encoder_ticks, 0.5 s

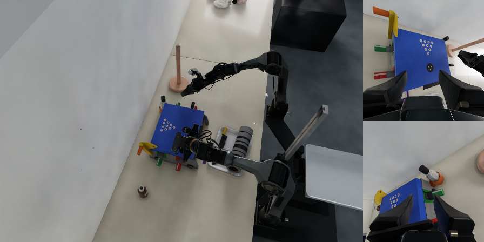R joints 3 106 -72 69 19 -28, 510 -196 178, 73 34 -60, -16 -76 -63, 39. L joints -14 99 -84 -36 46 4, 437 113 243, 47 -52 -71, -10 -84 54, 62. Camera 316 639 1234, 13 -52 -84, -97 -25 0
2087,3257,1228,2828,2260,1731,39,1891,3180,1097,1640,2569,2099,62

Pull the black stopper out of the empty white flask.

2072,3327,1151,2852,2252,1485,40,1829,3160,1126,1675,2640,2298,62
